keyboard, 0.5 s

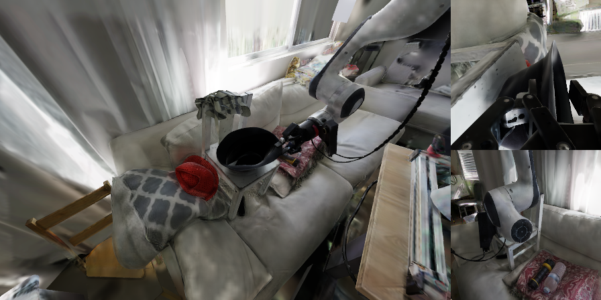R 187 409 434, -86 30 -41, -35 -94 4, 38. Camera 757, -4 68 73, 100 6 0

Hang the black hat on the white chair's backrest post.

> x38
